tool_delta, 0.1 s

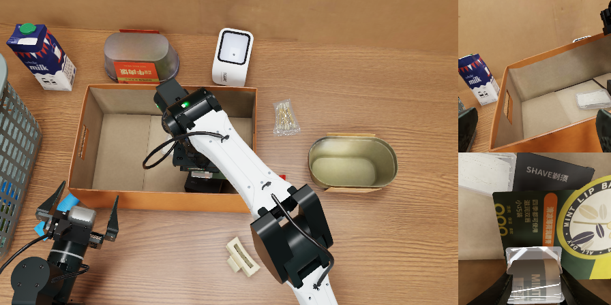R -55 808 279, 0 100 -2, 100 0 -6, 31. L -261 734 195, 19 10 98, 94 28 -21, 94. Camera 923, 0 93 36, 100 0 0

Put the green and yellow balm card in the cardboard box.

R496499523500495497495 L500500500500500500500
